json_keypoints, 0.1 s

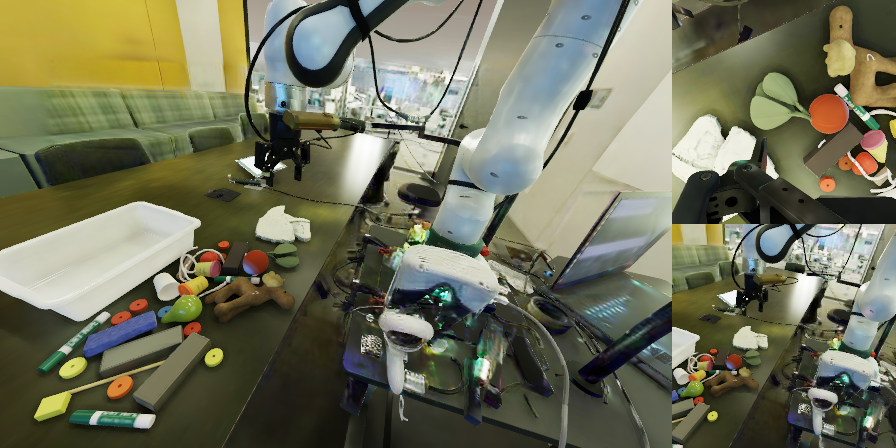R 448 70 304, -3 4 -100, 41 91 2, 86. Camera 201 565 531, 16 -84 -52, -95 -27 15
{"arm": {"points": [450.6, 65.8, 423.6, 425.9, 21.7, 302.4, 469.2, 118.8, 305.0]}}

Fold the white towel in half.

{"arm": {"points": [476.7, -12.0, 338.1, 439.1, -47.3, 217.4, 507.8, 33.8, 219.1]}}
